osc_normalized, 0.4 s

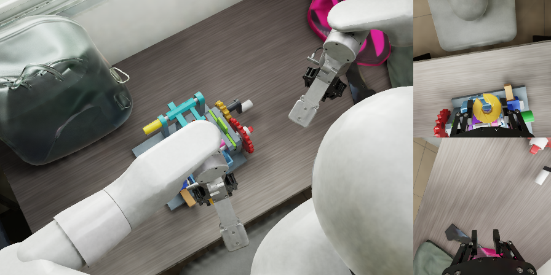R 315 -248 185, 0 -1 -100, 87 49 0, 24. L 236 59 164, -12 -7 -99, 14 99 -9, 42. Camera 52 198 1220, 27 -16 -95, -51 -86 0

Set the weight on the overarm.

[0.000, 0.000, 0.000, 0.000, 0.000, 0.000, 0.33, 0.095, 0.005, 0.121, 0.057, -0.142, -0.432, 1.00]
